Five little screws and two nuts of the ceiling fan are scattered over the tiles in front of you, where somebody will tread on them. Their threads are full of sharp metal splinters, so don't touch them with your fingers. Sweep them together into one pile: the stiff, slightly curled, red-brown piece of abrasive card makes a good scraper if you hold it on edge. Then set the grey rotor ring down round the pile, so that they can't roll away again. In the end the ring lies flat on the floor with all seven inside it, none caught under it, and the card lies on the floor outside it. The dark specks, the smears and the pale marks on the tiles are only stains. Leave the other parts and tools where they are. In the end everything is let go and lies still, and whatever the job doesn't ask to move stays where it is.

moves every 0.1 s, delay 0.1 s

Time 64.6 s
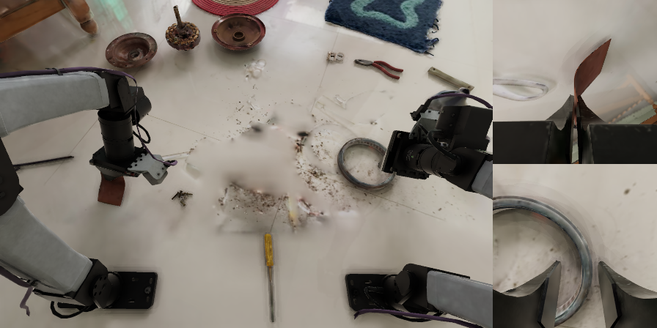C565 R594634314513582556598500478041 L411629300475588460482455413003

R498501496
R499501496
R499501496
R499501496498500500460 L500500499500500500540
R499501496498500500460 L500500499500500500540
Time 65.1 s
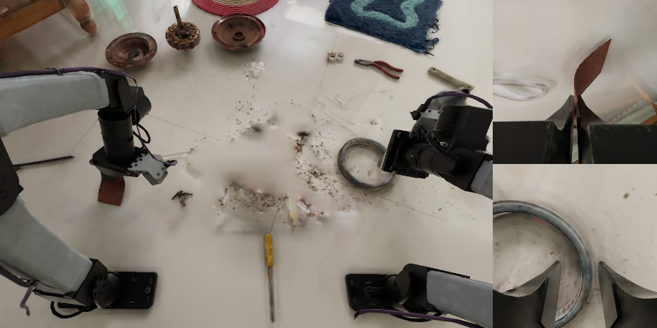C565 R594634314513582556598499478031 L411629301475588460482456412008

R499501496498500501479 L500498496498500500528
R499501497499500501489 L499495489495500501500
R499501497498500501488 L499494487493500501500
R498501497498500501488 L498494486493500501500
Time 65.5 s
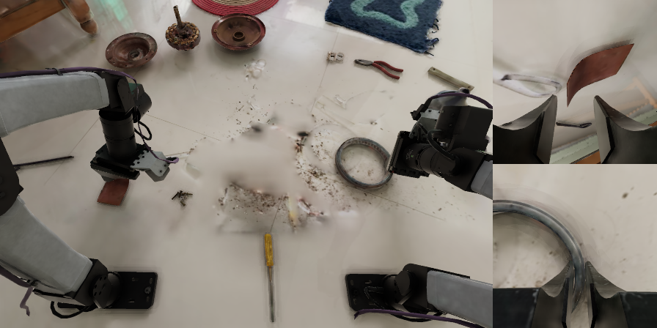C565 R594634314513582556598499478013 L412631304476591465482461410042

R498501497 L498494485492500501500
R499480505503500501490 L502475491492500501500
R499459512507500501490 L506457496492499500500
R491440512507497501490 L494445494492500500500
R485424516509495501490 L480442484490500501500
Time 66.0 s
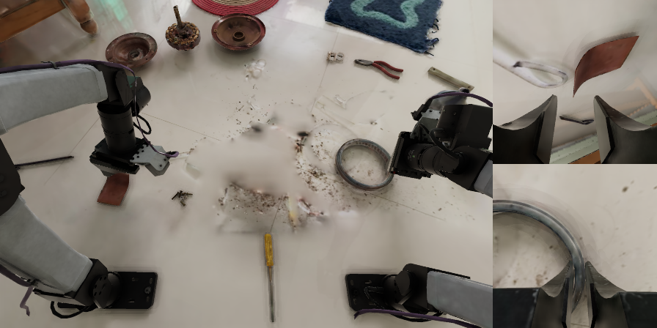C565 R594633313513583554598499478013 L412628307476591467482462409042

R472435517509492501490 L466453465486501502500
R461456512506490502490 L459457457486501502500
R456477505502489503490 L459459457488503502500
R456488503499490503490 L458461457489505502500
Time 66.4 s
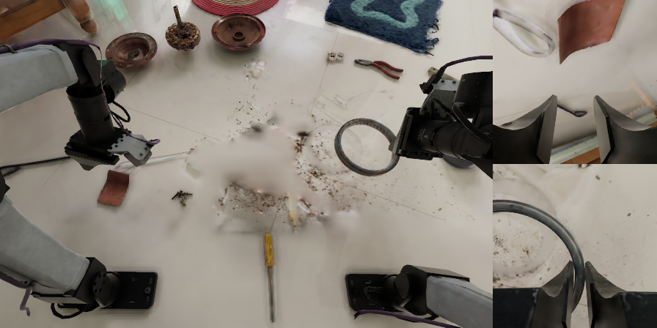C565 R585615317507579561599499490013 L404619307480592465485462409042

R458488509501491502490 L458465457488506503500
R458488515503492502490 L458466459489506503500
R457488518504492503490 L464472463490506503500
R457488518504493503490 L470477466491506503500
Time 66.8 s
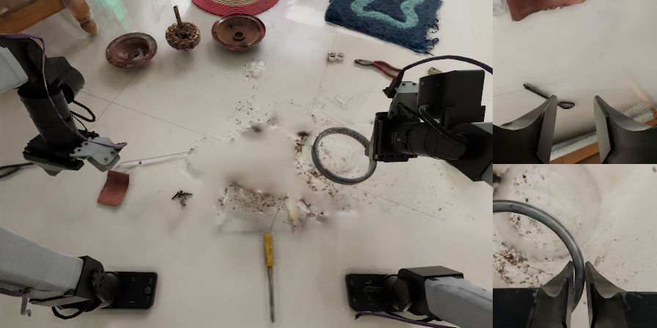C565 R570616315497582557600500506013 L390614301479591465486461409042

R456485519505493503490 L474481470492506502500
R454483519506493503490 L484483476493505502500
R453482519507493504490 L491483481494504502500
R453483518507493504490 L498484485495504503500
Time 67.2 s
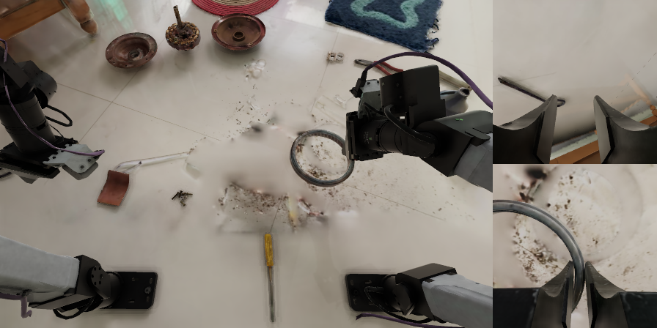C565 R556617316489583555598500519013 L382613296479590462484459410042

R453483519507493505490 L499484485495504503500
R451482520508493505490 L499484485495503503500
R450480521508493506490 L499484486496503503500
R448480520508493506490 L500483486496502503500
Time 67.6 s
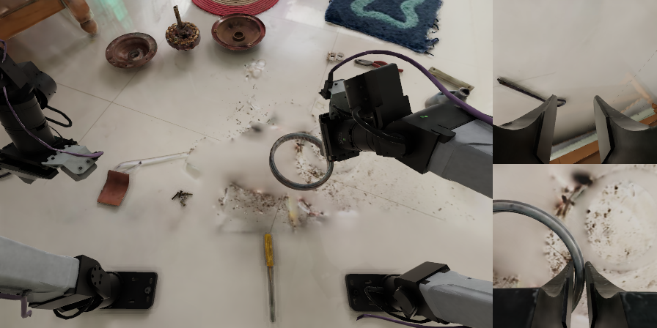C565 R543617316482584552595500532013 L382613296479590462483458411042

R447479520509493507490 L500483486496502503500
R446480519509493507490 L500483486496502503500
R445481517508492507490 L500483486496502503500
R444481517508492507490 L500483486496502503500
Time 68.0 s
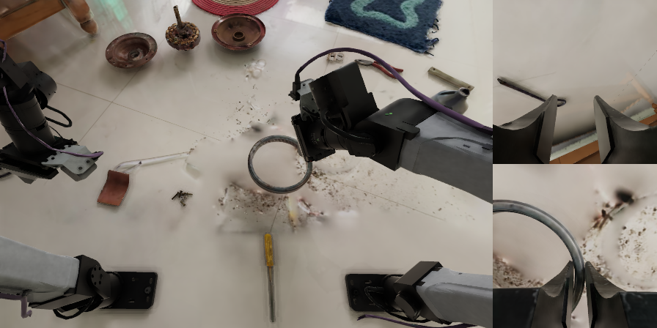C565 R529616316476583550590500543013 L382613296478590462483458411042

R443480516508492508490 L500485486496502502500
R443481513507491508490 L501489485494501501500
R442482510506490508490 L502494486493501500500
R442482509506489508490 L503497488493501499500
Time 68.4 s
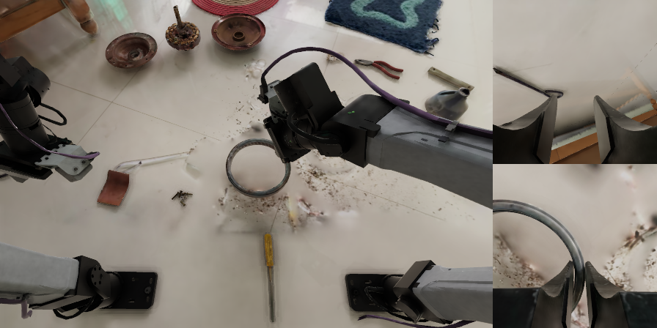C565 R515616315470583547584500554013 L381609295475590464484460410042

R441484505505488508490 L503498488494501499500
R441485501503487507490 L504498488494501498500
R441486499502486507490 L504498489494501498500
R441486497502485507490 L503497490494500498500
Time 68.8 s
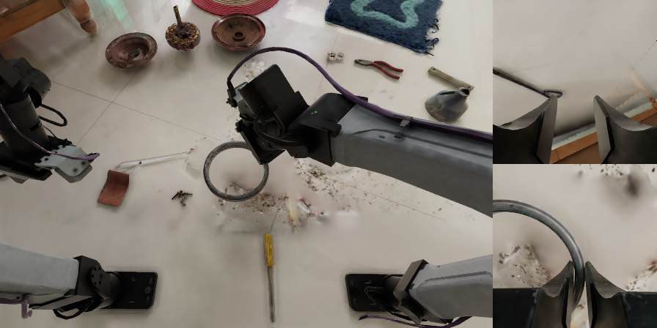C565 R500615314464582544577500564013 L381609295475590464484459410042

R442487494501485507490 L503497490494500498500
R443488492501485506490 L504497490494500498500
R443489491501485506490 L504497490495501498500
R443489490500485506490 L504497490495501498500
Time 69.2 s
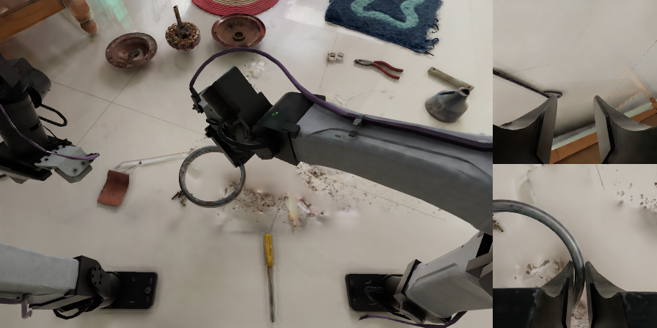C565 R485615312457581539568501574013 L381609295475590463483459410042

R444489490500485506490 L503497490495501498500
R444493491501486507490 L504497491495501499500
R445497491502487508490 L504497490495500499500
R447500492502488509490 L504497490495500499500
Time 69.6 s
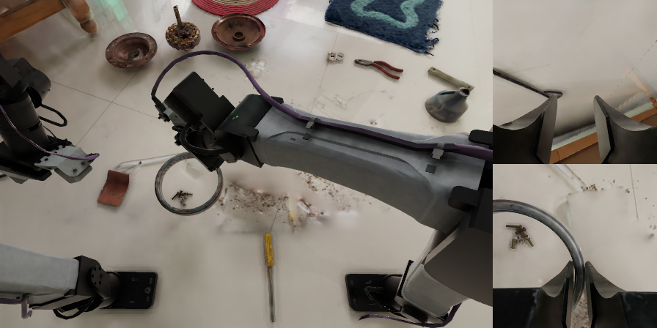C565 R472615309452581534559501581013 L381609295475590463483459411042

R459511494501490508490 L503497490495500499500
R469519497501493508490 L503497490495500499500
R476519499501495508490 L503497490495500499500
R479518501501496508490 L503497490495500499500
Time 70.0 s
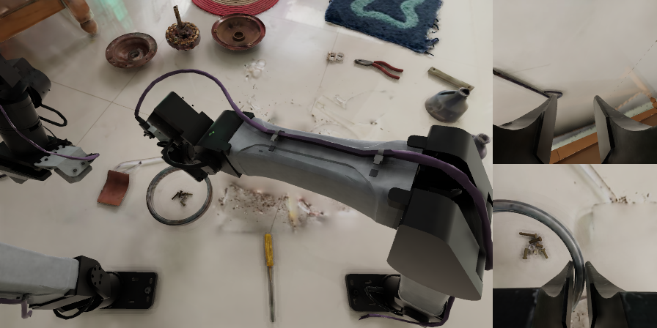C565 R464623305450582528551501586013 L381609295475590463483459411042

R481518500501497507490 L503497490495500499500
R482517500501497507490 L503497490495500499500
R484515500501497507490 L502498492496500499500
R488520498500497504490 L501499495
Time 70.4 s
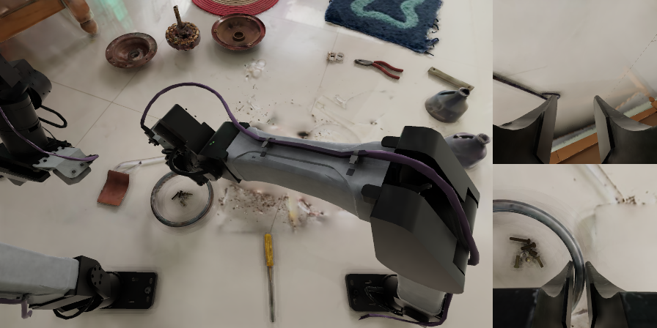C565 R464630305450582528551501586013 L381609293475589461483456412042

R493526497499497502490 L501499497
R492521497499497502514 L501499498
R491513498500498503514 L501500498
R492512497499498503512
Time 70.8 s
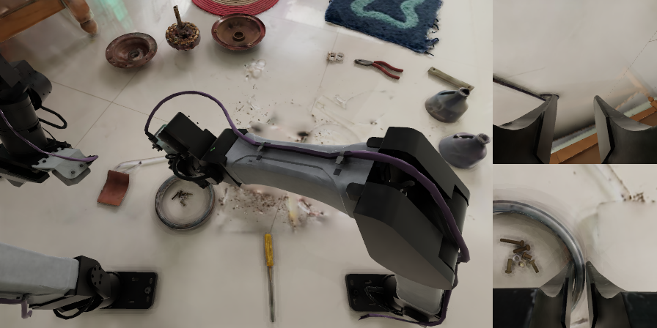C565 R464634305451582528550501587014 L381609293475588460483455412042

R495514496
R498516495
R499516494
R498501495498499500500
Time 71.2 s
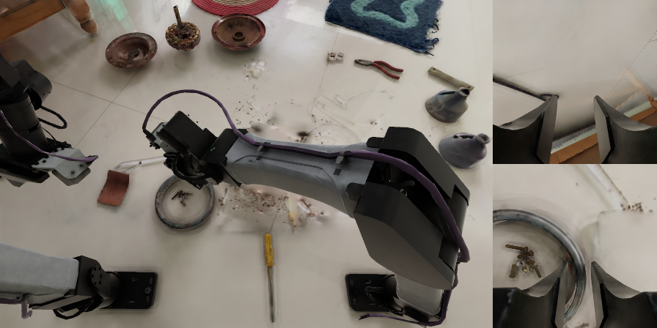C565 R462633306448580528549502587026 L381609293475588460483455412042

R497487496499499501500
R496473497500499502500
R499459497
R502446497
R505439496
R517450494499499501500
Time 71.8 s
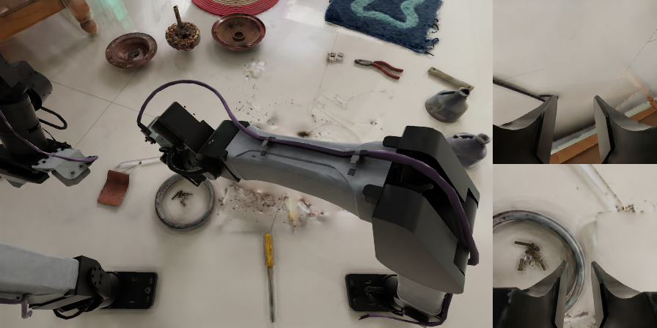C565 R462625306447580529549502587026 L381609292476588459483455413042

R527467492
R532483489497499497500
R534495491496500496500
R528501494497499495500
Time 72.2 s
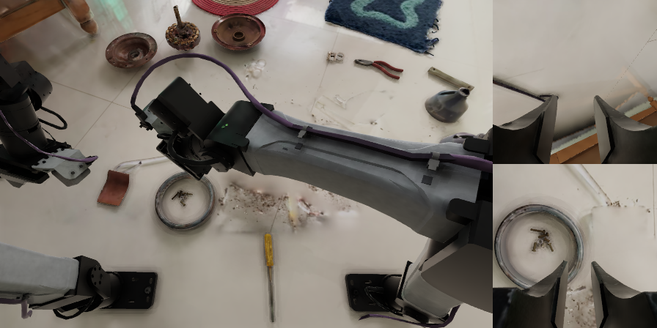C565 R467612304445578529550502587026 L381609292476588459483455413042

R521507495498500496500
R516509497499500497500
R514509498
R511506501500501499500
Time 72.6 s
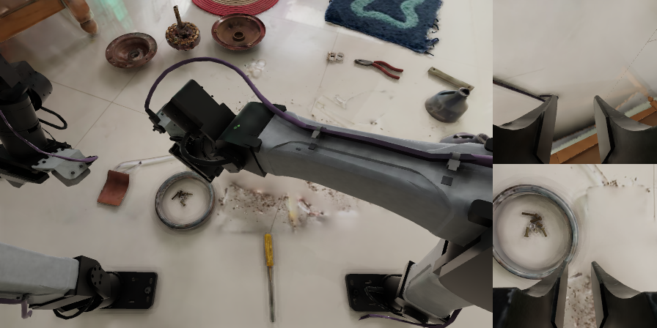C565 R472615303449581528550502586026 L381609292476588459483455413042

R508502504
R507500505502502501500
R506500506503502502500
R505498505503502502500
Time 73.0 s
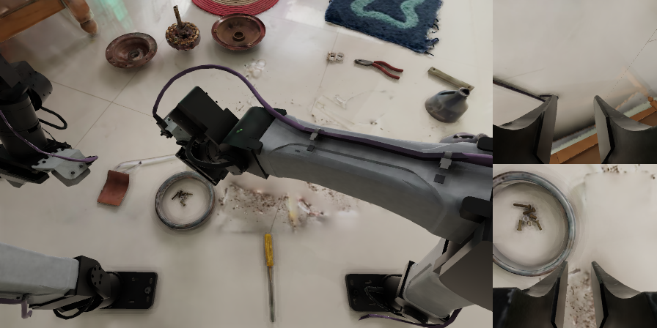C565 R475618303451583527551503586026 L381609292476588459483455413042

R503496505503501502500
R501493506503501502500
R502493506503501502500
R502493506503501502500
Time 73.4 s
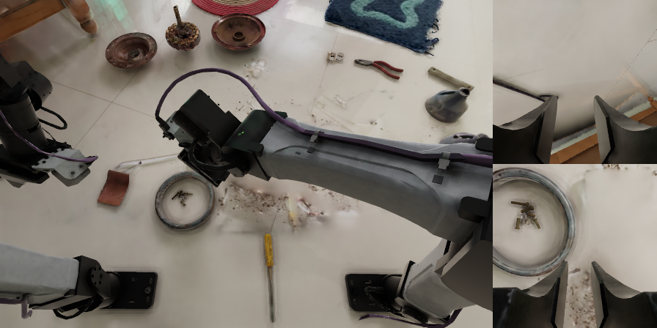C565 R475619303451583527551503586026 L381609292476588459483455413042

R502493506503501502500
R502493506503501502500
R502493506503501502500
R502493506503501502500
R502494505503501502500
R502497503
R501500502
